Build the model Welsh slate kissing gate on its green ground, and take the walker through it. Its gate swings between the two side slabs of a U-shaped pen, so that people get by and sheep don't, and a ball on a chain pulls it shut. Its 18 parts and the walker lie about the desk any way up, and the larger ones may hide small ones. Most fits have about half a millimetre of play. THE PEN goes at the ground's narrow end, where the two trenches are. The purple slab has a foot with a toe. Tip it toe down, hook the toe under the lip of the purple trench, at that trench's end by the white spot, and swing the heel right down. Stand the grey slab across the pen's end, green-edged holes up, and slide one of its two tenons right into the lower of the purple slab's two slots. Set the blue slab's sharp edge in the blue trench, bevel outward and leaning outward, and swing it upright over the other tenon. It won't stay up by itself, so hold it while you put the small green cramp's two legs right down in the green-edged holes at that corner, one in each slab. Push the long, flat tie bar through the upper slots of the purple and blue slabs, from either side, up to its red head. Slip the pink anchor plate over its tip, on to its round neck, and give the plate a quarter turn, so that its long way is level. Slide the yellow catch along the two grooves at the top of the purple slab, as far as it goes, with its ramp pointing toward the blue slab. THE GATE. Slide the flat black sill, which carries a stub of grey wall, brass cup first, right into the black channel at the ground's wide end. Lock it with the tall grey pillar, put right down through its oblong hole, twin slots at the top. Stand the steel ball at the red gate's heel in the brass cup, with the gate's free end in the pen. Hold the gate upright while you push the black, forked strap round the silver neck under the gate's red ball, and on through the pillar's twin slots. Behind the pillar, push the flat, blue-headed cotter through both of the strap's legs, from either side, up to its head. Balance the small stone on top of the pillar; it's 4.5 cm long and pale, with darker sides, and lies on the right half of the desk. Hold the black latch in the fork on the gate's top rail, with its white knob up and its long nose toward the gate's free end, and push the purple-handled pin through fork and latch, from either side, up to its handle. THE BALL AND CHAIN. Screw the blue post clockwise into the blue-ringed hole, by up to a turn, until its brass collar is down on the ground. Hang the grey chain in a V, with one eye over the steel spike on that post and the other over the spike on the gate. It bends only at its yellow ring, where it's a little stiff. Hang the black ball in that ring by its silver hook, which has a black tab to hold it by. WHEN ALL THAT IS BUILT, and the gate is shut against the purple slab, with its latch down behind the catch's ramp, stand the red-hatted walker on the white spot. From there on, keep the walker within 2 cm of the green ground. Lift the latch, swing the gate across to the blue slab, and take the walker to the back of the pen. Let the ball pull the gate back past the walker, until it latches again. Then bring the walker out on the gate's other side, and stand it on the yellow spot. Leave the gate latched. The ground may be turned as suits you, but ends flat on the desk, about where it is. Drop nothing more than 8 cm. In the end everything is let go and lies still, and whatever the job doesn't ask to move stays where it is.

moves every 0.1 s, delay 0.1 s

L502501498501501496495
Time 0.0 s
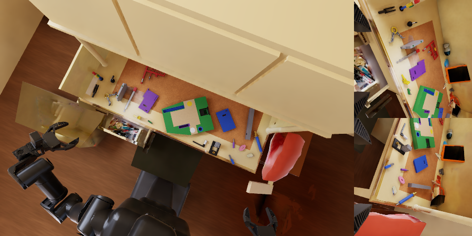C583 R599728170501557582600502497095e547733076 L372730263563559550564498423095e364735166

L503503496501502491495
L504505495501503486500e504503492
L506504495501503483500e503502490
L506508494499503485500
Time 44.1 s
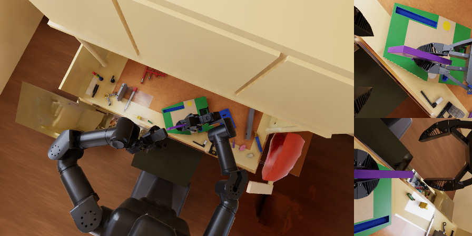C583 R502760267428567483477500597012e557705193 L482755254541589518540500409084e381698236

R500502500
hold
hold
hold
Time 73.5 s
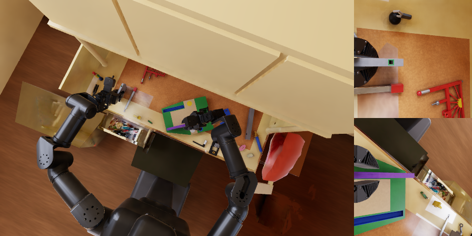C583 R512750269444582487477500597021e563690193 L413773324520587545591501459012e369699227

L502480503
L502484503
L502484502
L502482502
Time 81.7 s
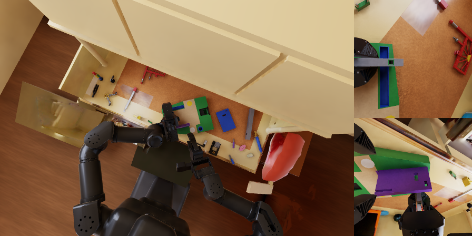C583 R519758253474561575496421562069e594697154 L489766289489587548598501520012e413696247

R499501498503501500500 L501502496e506485503
R501500499503501499500 L501503496500499500490e507481503
R500501498502501499500 L500499499
R499500498502501500500 L501501498
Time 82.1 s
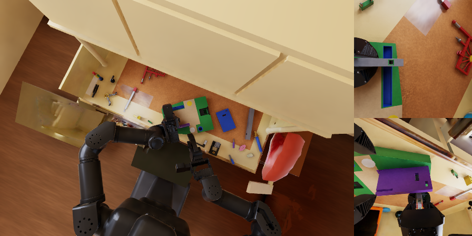C583 R519758253476558578496419559069e594699153 L490766287489587548598500521012e415692247

R498500498502500500500 L501502497
R499501499503500500500 L501501497e507484502
L501502497e508480502
R500501498502501499500 L500500499
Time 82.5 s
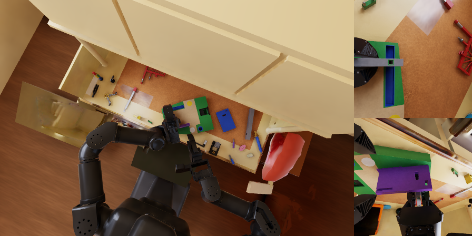C583 R519758253476555580496417556069e594700153 L491767286489587548598500521012e416690248

R501500499503501499500 L499501499
R498501498 L501501498
R499500499501500500500 L501501498e508485500
R499499499508503498500 Le509481500
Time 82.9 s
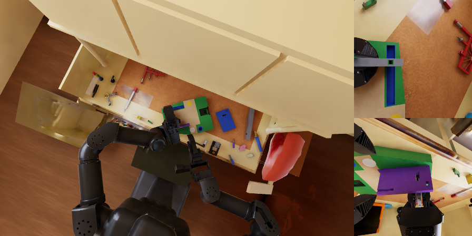C583 R519758253477554581496416555069e593702153 L491767285489587548598500522012e418687248

R500499499515505496500
R496506494510503498500
R498505495507503499500
R500501498504502499500 Le505492500
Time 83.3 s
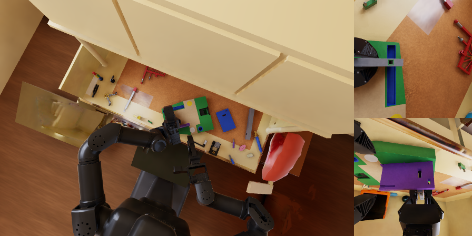C583 R519757253484541590495409541069e592706154 L491767285489587548598500521012e420682248

R498503497 Le505491500
hold
hold
hold
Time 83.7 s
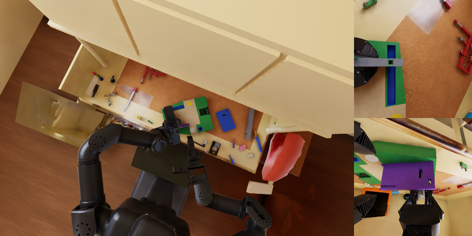C583 R519758252485540590495408540069e591708155 L491767285489587548598501521012e421681248

L498500499499499500490
L497500499
L498500499
L499500498
L500500497e506493499
